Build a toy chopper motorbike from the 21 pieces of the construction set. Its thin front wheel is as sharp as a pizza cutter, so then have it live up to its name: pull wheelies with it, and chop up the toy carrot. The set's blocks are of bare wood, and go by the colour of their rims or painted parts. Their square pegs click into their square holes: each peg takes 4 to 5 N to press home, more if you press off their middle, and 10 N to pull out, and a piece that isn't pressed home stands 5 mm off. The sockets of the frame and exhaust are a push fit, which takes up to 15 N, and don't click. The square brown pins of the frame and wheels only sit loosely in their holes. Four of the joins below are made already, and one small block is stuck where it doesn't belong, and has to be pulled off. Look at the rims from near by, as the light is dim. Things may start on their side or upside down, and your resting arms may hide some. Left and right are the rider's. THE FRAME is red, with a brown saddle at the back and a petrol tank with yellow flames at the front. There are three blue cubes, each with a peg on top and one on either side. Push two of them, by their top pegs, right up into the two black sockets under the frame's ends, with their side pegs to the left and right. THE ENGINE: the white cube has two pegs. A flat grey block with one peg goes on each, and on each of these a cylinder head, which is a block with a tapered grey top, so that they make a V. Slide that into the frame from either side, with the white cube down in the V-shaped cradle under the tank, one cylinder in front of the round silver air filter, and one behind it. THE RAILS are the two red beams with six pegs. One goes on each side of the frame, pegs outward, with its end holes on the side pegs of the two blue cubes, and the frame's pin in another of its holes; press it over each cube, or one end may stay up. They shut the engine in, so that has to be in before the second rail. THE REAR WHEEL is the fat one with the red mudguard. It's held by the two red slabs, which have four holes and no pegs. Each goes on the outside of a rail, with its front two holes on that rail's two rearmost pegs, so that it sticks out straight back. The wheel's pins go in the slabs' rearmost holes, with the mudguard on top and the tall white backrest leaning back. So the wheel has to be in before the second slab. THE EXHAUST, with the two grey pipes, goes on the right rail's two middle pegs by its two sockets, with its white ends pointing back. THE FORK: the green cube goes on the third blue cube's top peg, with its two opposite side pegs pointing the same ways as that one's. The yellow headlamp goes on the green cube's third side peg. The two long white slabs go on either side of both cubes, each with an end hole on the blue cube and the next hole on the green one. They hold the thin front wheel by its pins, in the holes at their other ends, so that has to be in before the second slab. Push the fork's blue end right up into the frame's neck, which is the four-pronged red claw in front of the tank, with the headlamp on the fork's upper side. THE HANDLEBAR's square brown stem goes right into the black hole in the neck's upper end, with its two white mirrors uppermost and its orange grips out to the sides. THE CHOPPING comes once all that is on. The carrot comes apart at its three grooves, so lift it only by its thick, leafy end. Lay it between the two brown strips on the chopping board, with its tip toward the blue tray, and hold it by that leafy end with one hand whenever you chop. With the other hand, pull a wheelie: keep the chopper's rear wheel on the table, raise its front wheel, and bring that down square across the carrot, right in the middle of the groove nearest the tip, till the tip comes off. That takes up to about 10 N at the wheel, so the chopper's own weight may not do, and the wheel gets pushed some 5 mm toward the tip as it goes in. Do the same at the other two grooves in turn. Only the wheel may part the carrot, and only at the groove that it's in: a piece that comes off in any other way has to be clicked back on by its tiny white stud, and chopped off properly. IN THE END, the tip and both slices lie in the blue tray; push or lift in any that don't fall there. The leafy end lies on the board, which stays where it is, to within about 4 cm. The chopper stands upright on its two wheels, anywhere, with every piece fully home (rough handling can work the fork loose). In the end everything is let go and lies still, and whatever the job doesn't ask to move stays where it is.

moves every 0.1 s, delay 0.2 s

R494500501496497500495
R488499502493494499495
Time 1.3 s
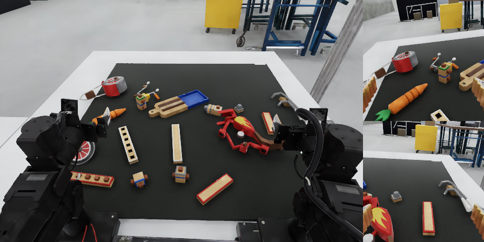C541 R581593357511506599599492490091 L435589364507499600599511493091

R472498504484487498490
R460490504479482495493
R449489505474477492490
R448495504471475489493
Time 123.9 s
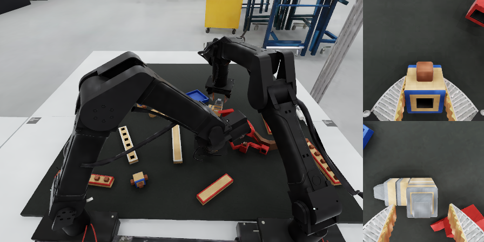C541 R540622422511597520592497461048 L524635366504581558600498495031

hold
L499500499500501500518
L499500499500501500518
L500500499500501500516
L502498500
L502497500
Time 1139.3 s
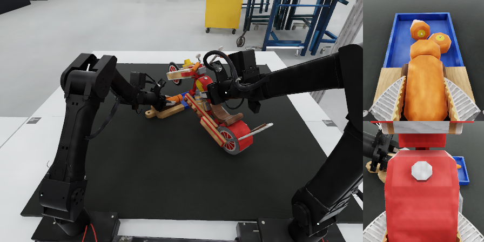C541 R523598400453552572583497556042 L490634437576543548553500415034

R506518490494502498490
R507518490494502498490
R507519490494502497490
R507518490495502498490
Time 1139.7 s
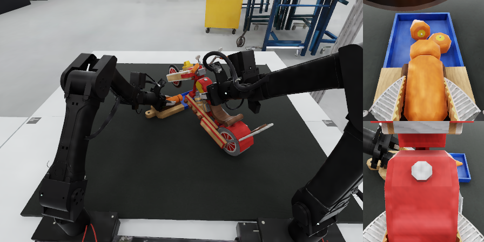C541 R523599399453554570582497557042 L490634437576543548553500415034

R507518491495502498490
R506516491496502498490
R506516491496502498490
R506516491496502498490
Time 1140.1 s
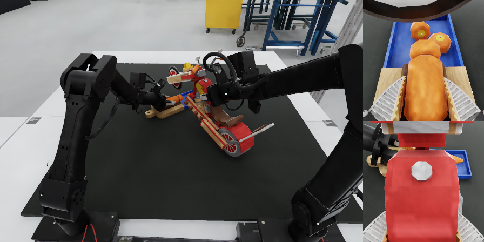C541 R523600399454555570582498557042 L490634437576543548553501415034

R506516491496502498490
R507516491496502498490
R506514493496502498490
R505508496498502499490
R504503499
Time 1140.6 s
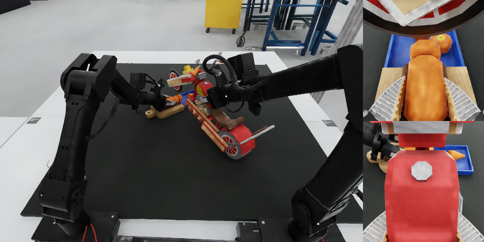C541 R523603397454557568582498557042 L490634437576543548553501416034

R504501499
R504501499
R504501499
R503501499
R504501499
R503501500
R503499500
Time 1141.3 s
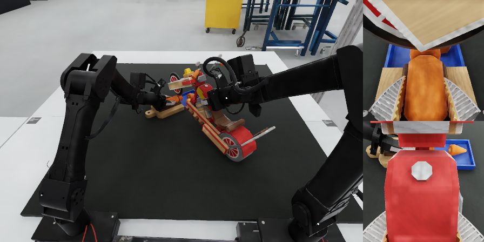C541 R524604397455558567582499557042 L490634437576543549554501416034

R503498501
R503499501
R502499501
R502500501
R502501501
R501502501
R502502501
R502502502
R502501502
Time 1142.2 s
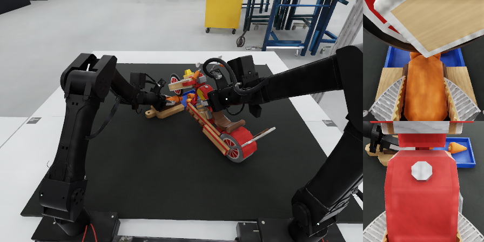C541 R524605396455559567582499557042 L489634437576543549554501416034

R502501503
R502500503502502501490
R502500503502502501490
R502500503502502501490
R502499504502502501490
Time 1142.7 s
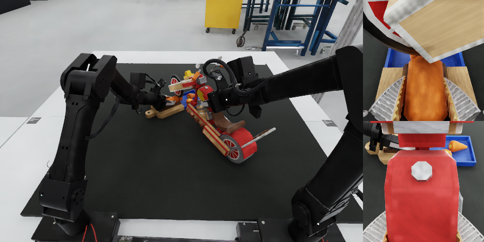C541 R524605396455559567582499557042 L489634437576543549554501416034

R502499504
R502499504
R502499504
R502499503
R502499503
R502500502
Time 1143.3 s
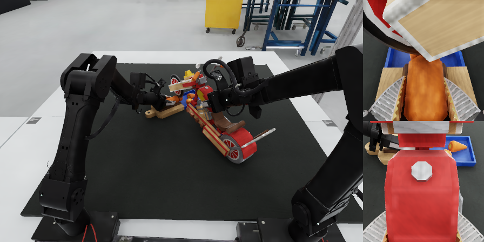C541 R524605396455559568583499556042 L489634437576543549554501416034

R502500502
R502500502
R501500502
R501500502
R501500502
R501500502
R501501502
R501502501
R501504501499501500490
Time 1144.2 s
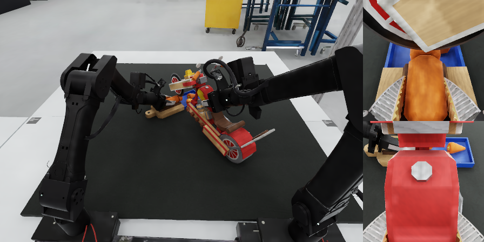C541 R524605397455558568583498555042 L489634437576543549554501416034

R501505501
R501505501
R501506502
R501506501
R501506501
R501506501
R501506501
R501506501
R501506501
R500506501
R500506500
R500505499
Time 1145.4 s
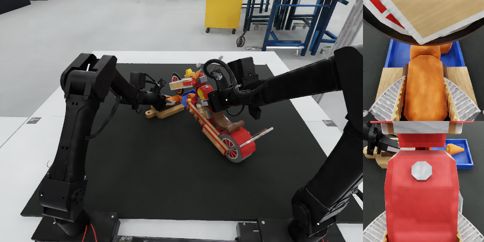C541 R524605397456557569584499555042 L489634437576543549554501416034

R500505499
R500505499
R500505499
R501505499
R501505499
R501505499
R500505499
R500505499
R500504499
R500504499
R500504499
R500504499
R500504499
R501504499
R501503499
R501502499
R500502499
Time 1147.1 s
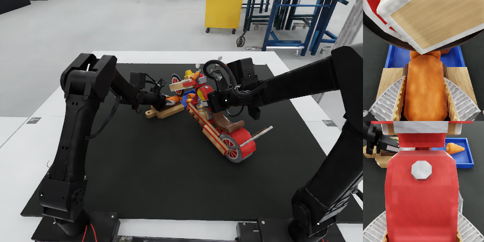C541 R524606397456558569584499555042 L489634437576543549554501416034

R500502499
R500501499
hold
R500501499
R500502499
R500502499
R500502499
R500503498498500499490
R500505498
R501507498497500498490
R502509497496500498490
R503511497495500497490
R503513496494501497490
R504515496493501496490
R505517495492502496490
R508518495492502495490
R509519494492503494490
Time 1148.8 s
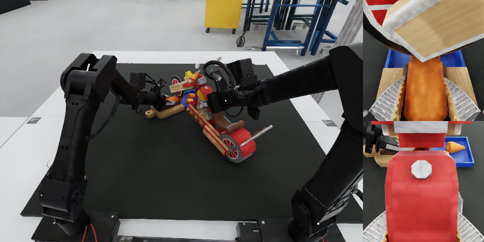C541 R524607398456558568584499555042 L489634437576543549554501416034

R509518493492503494490
R509515494493503495490
R510517493492503495490
R510518493492503494490
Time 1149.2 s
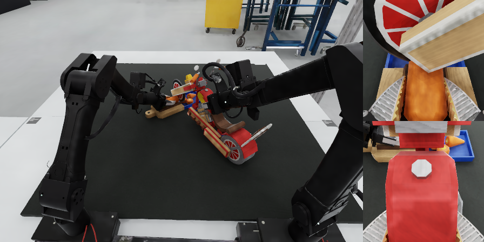C541 R525609397458560568584499554042 L489634437576543549554501416034

R510518492492503495490
R509518492492503495490
R509518492492503495490
R509518492492503495490
R509518492492502495490
R509518492492502495490
R509517492492502495490
R508518492492502495490
R508518492492502495490
R508517492492502495490
R508517492492502495490
R508517492492502495490
R508517492492502495490
R508517492492502495490
R508517492492502495490
R508516492493502495490
R508516491493501495490
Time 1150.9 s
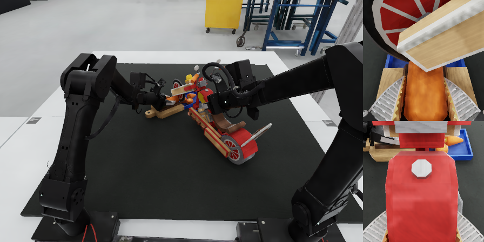C541 R525609398459561568585499553042 L489634437576543549554501416034

R508516491493501495490
R508516491493502495490
R508516491493502495490
R508516491493502495490
R508516491493502495490
R508516491493502495490
R508516491493501495490
R508516491493501495490
R508516491493501496490
R508516491493501496490
R508516491493501496490
R508516491493501496490
R508516491493501496490
R508516491493501496490
R507514492493501496490
R507514492494501496490
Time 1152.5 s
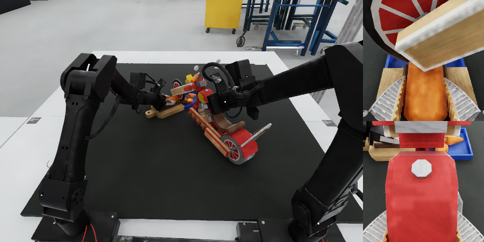C541 R525609398459561567585499553042 L489634437576543549554501416034

R507513493494501497490
R506513493495501497490
R506513493495501497490
R505509494496501498490
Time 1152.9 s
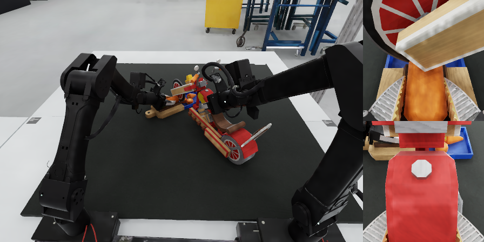C541 R525609398459562567585499553042 L489634437576543549554501416034

R503504496498500499490
R502499497500500500490
R501494499502500501490
R500488499504500502490
R499483500506499503490
R499479500507499504490
R498475500508499505490
R499473499509499506490
R499471498510499506490
R499469498510499507490
R499468500511499507490
R498467501511498507490
R498467502511498507490
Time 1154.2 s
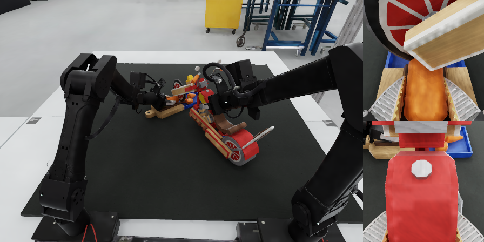C541 R526609396459562567585499553042 L489634437576543549554501416034

R497467503511498507490
R495465504512498508490
R490460507515497509490
R490459507515497509490
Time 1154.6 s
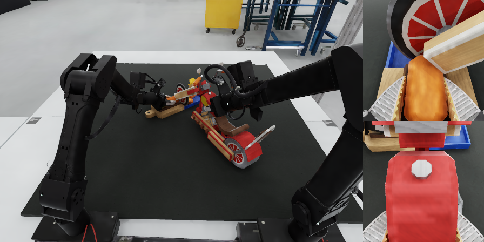C541 R528611395462565566586499551042 L489634437576543549554501416034

R490460507515497509490
R490460507515497509490
R490460507515497509490
R490459507515497509490
R490460507515497509490
R489460508515497509490
R488461509515496509490
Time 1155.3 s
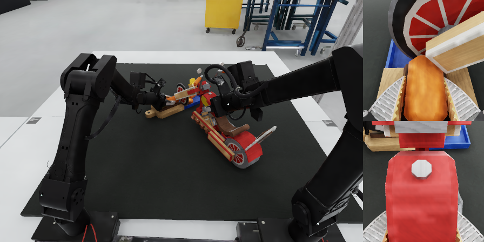C541 R528611394462565566586499551042 L489634437576543549554501416034

R489461509515496509490
R489461509515497509490
R488461509514497509490
R488461510514497509490
R488461510515496509490
R488461510515496509490
R488461510514497509490
R488461510514497509490
R488461510515497509490
R488461510515496509490
R488461510515496509490
R488461510515496509490
R488461510514497509490
R488459510515497509490
R489458512516497509490
R489456512517497509490
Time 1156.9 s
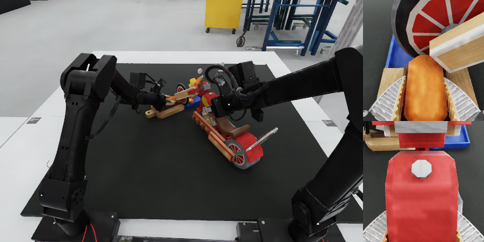C541 R529610394462564566586499551042 L489634437576543549554501416034

R489454513518497510490
R489451513519497510490
R489447514521497511490
R489444514522497511490
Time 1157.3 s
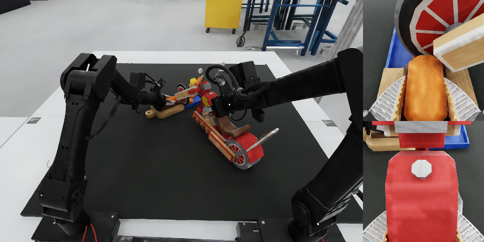C541 R529610393462564566586499551042 L489634437576543549554501416034

R489440515523497512490
R489439515524497512490
R488437516524497513490
R488435516525497513490
